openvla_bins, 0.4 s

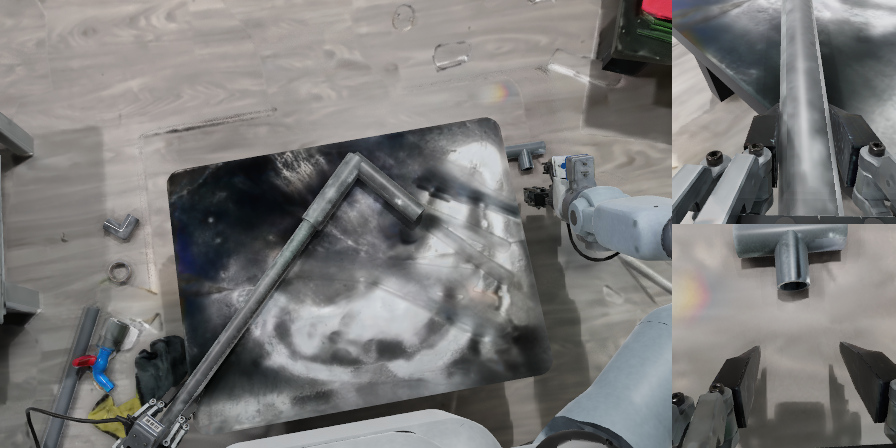R 426 -74 1379, -5 -19 98, 99 -13 3, 55. L -232 267 1064, 49 -58 65, 82 56 -13, 28. Camera 1381, 0 -22 -97

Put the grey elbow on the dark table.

128 128 128 128 128 128 140 128 128 128 127 129 129 140
